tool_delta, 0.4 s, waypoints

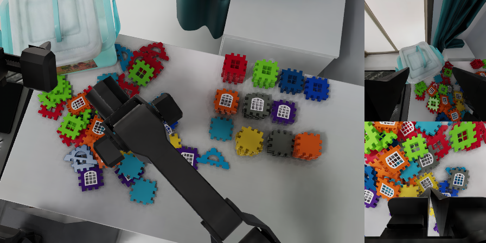R -96 739 175, -10 96 24, 81 -6 58, 0. L -267 503 268, 18 62 76, 97 1 -23, 86. Camera 785, 0 97 25, 100 0 0

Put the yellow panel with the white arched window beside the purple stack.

R498493500486505552500 L500500500
